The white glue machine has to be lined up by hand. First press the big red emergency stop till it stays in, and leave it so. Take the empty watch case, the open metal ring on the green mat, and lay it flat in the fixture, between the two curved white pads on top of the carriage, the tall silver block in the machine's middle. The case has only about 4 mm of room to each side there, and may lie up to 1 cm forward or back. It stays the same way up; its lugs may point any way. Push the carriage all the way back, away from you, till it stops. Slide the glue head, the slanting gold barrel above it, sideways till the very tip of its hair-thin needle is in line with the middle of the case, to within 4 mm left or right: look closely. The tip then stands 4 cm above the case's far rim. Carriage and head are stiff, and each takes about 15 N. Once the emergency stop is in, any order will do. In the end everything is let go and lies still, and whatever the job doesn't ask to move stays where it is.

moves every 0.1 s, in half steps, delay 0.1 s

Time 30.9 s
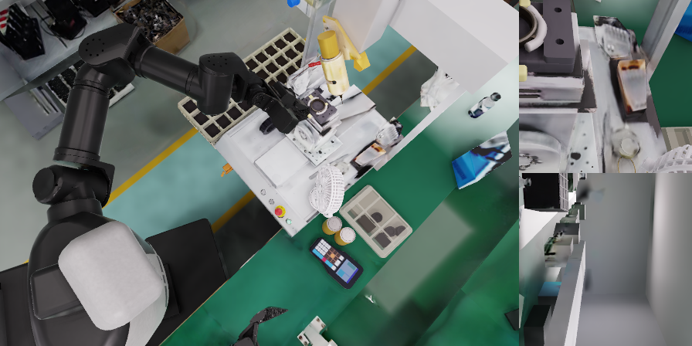C571 R530714224589486543544500410093e400720148 L538713369565575509438560449000e414658372

L513492523
L513492523
L513492523
L513492523
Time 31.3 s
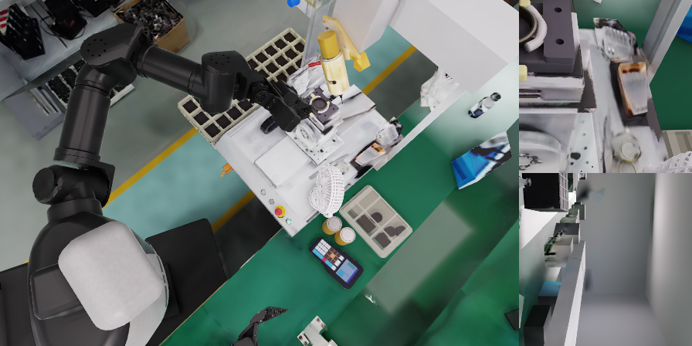C571 R530714224589486543544500410093e400720148 L539713370565575509438560449000e415658372

L513492523
L513492523
L513492523
L511490525503496496500
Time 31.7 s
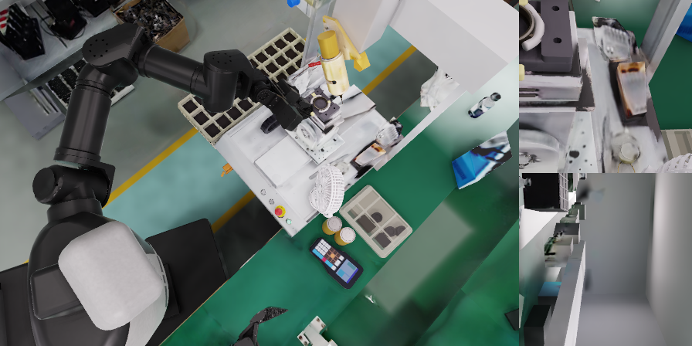C571 R530714224589486543544500410093e400720148 L540713370565576508437559449000e416658372

L500500500500500500500
L500500500
L496498499
L496500497
